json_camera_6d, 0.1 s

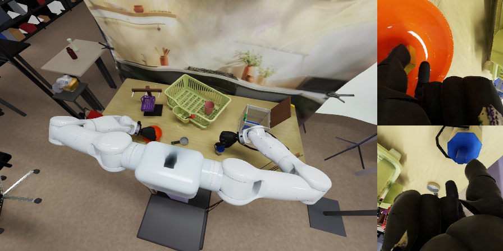R 219 131 982, -18 74 65, 88 42 -24, 27, tips 13 -122 207, 9 -166 191, -4 -126 111, 10 -126 101, 20 -115 89. L -275 65 1122, -12 25 96, 97 22 7, 26, tips 10 138 196, 16 169 187, -1 135 104, 16 126 89, 28 121 85. Camera 1042, 0 -52 -86
{"right": {"position": [0.219, 0.131, 0.982], "rotation": [0.445, -0.529, 0.723, 0.878, 0.416, -0.236], "gripper": 0.027, "thumb": [0.013, -0.122, 0.207], "index": [0.009, -0.166, 0.191], "middle": [-0.004, -0.126, 0.111], "ring": [0.010, -0.126, 0.101], "little": [0.020, -0.115, 0.089]}, "left": {"position": [-0.275, 0.065, 1.122], "rotation": [0.190, -0.944, 0.268, 0.974, 0.216, 0.069], "gripper": 0.026, "thumb": [0.010, 0.138, 0.196], "index": [0.016, 0.169, 0.187], "middle": [-0.001, 0.135, 0.104], "ring": [0.016, 0.126, 0.089], "little": [0.028, 0.121, 0.085]}}

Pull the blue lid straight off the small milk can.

{"right": {"position": [0.218, 0.131, 0.982], "rotation": [0.444, -0.529, 0.723, 0.878, 0.416, -0.236], "gripper": 0.030, "thumb": [0.013, -0.122, 0.207], "index": [0.010, -0.165, 0.191], "middle": [-0.004, -0.126, 0.111], "ring": [0.010, -0.126, 0.101], "little": [0.020, -0.115, 0.089]}, "left": {"position": [-0.276, 0.066, 1.123], "rotation": [0.191, -0.943, 0.272, 0.974, 0.217, 0.069], "gripper": 0.030, "thumb": [0.011, 0.139, 0.196], "index": [0.017, 0.168, 0.187], "middle": [-0.001, 0.135, 0.104], "ring": [0.016, 0.126, 0.089], "little": [0.028, 0.121, 0.085]}}
